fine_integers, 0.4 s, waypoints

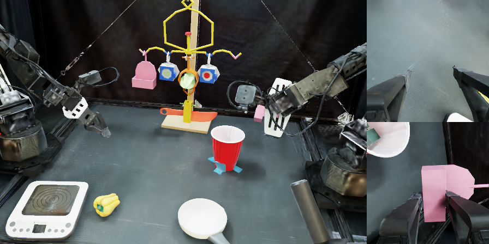R 71 -244 184, 76 14 -63, 65 -16 75, 27. L -11 209 134, 29 -64 -71, -75 -61 25, 57. Camera -808 -98 618, 88 9 -47, 12 -99 4
7137,-24417,18377,18411,16746,10037,2662,-1117,20893,13439,23151,-9612,7474,5672

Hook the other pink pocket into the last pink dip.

15670,-22100,22195,13864,14358,12333,0,-15064,18338,10520,26263,-8539,6382,5790
